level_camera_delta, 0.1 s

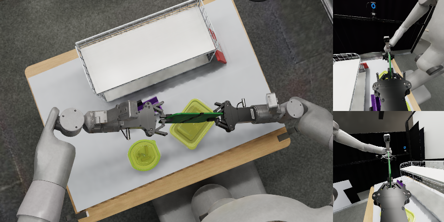R 131 1133 70, -95 -30 -9, -13 14 98, 4. L 7 1062 64, 95 29 7, 11 -14 -98, 4. Camera 1378, 0 100 8, 100 0 0

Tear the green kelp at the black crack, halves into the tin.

R506505503500501499496 L493497499500500500496
